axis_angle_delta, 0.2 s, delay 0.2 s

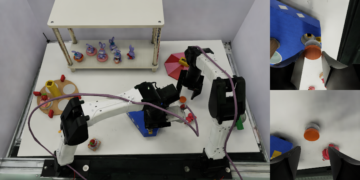R 339 -243 70, 0 1 -100, -32 -95 0, 56. L 162 -65 124, -1 -25 -97, -100 0 1, 35. Camera -178 -6 942, 53 1 -85, 1 -100 -1

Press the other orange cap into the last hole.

right position: 0.5 0.2 -0.1; rotation: 0.07 0.49 -0.87 0.6; gripper: 5.6
left position: 0.8 0.0 0.3; rotation: -0.27 -0.94 0.22 2.2; gripper: 2.4
